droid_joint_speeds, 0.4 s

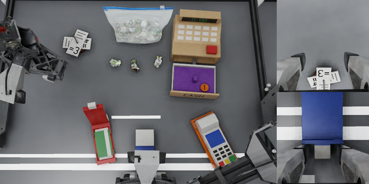R joints 27 42 -12 -19 74 125, -163 -28 18, 37 0 -93, 1 -100 0, 38. L joints 23 -15 40 0 66 130, 96 240 141, 0 2 -100, 31 95 2, 54. Camera -158 -16 826, 28 1 -96, 0 -100 -1

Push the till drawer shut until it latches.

[0.03, -0.09, -0.07, 0.02, 0.13, -0.01, 0.39, -0.43, 0.04, -0.25, 0.12, 0.18, -0.66, 0.16]
